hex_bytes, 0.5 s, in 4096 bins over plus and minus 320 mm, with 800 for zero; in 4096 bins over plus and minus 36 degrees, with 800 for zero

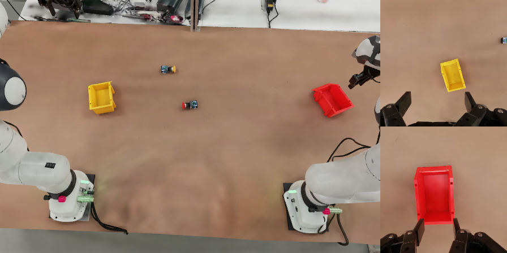R 758 997 637, 0 100 0, 93 0 36, 49. L -480 749 789, -5 100 -7, 100 5 -8, 87. Camera 1200, 0 92 39, 100 0 0

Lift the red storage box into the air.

7438BE99D80C7ED7AA76B800800800800800800000
